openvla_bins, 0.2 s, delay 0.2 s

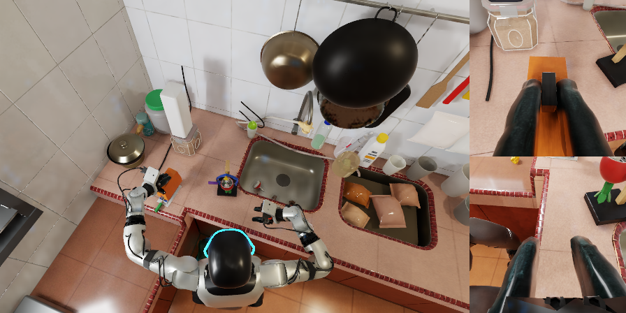R 88 242 1037, -83 10 55, 24 -82 52, 28. L -300 89 1067, 39 -38 84, 89 39 -24, 12. Camera 1131, 2 -54 -84

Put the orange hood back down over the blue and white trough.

128 128 128 128 128 128 98 124 127 129 128 128 128 0
